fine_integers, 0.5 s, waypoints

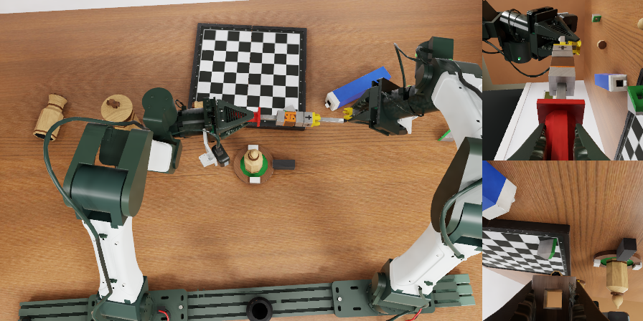R 371 -223 111, 20 59 -78, -98 18 -11, 24. L 367 5 134, 5 -100 -1, 7 2 -100, 20. Camera 8 26 895, 33 0 -94, -5 -100 -1
37094,-22306,11077,-16510,19160,4528,2363,36731,524,13356,187,21735,-21429,1984

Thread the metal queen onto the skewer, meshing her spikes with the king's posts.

35039,-25515,12357,-16729,17712,6287,0,37774,691,13051,-589,21485,-21068,0
